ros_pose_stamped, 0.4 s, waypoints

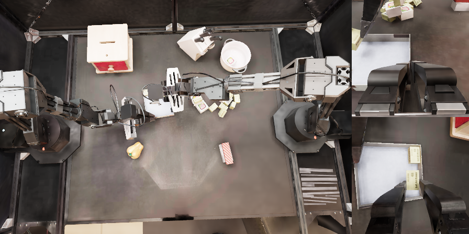R 142 55 56, 21 52 -82, 95 10 31, 19. L 54 95 28, 10 -90 -43, -99 -11 1, 1. Camera -146 15 917, 22 -1 -98, -4 -100 0
right_pose: {position: {x: 0.1424, y: 0.0550, z: 0.0556}, orientation: {x: -0.607, y: -0.738, z: -0.282, w: 0.090}}
right_gripper: {position: 0.0189}
left_pose: {position: {x: 0.0535, y: 0.0953, z: 0.0275}, orientation: {x: 0.631, y: -0.560, z: 0.398, w: 0.360}}
left_gripper: {position: 0.0007}

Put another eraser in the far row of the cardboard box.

right_pose: {position: {x: 0.1499, y: 0.0685, z: 0.0584}, orientation: {x: -0.596, y: -0.740, z: -0.296, w: 0.098}}
right_gripper: {position: 0.0058}
left_pose: {position: {x: 0.0537, y: 0.0959, z: 0.0268}, orientation: {x: 0.631, y: -0.559, z: 0.398, w: 0.361}}
left_gripper: {position: 0.0000}
